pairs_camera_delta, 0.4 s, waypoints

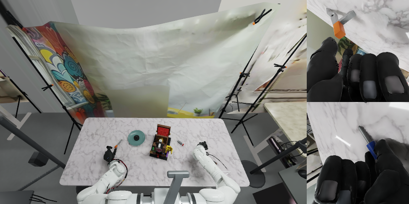R 485 476 1353, 12 73 67, -47 64 -61, 12, tips 25 -142 204, 33 -147 186, 12 -122 113, 25 -126 115, 25 -115 98. L -375 439 1293, 32 -42 85, -94 -25 23, 25, tips -13 150 189, -2 173 194, -9 130 109, -4 127 98, 8 126 85. Camera 1320, 1 -69 -73

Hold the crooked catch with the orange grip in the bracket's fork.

R: position x=+0 y=+1 z=+0 rotation rx=-0.1 ry=+0.0 rz=-0.1 grip=-12 ring ring_x=+0 ring_y=+0 ring_z=+0 little little_x=+0 little_y=+0 little_z=+0 | L: position x=+7 y=-10 z=+15 rotation rx=-0.1 ry=+0.0 rz=-0.1 grip=+3 index index_x=+0 index_y=+0 index_z=+0
